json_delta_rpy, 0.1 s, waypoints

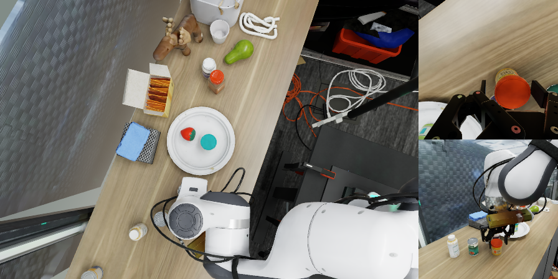R 521 170 44, 0 0 -100, 50 87 0, 71. Camera 502 80 1040, 6 -12 -99, -93 -38 -1

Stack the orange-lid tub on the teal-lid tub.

{"arm": {"position": {"x": 5.4, "y": 0.6, "z": -4.7}, "rotation": {"roll": -0.1, "pitch": -0.1, "yaw": 0.4}, "grip": 0.80}}
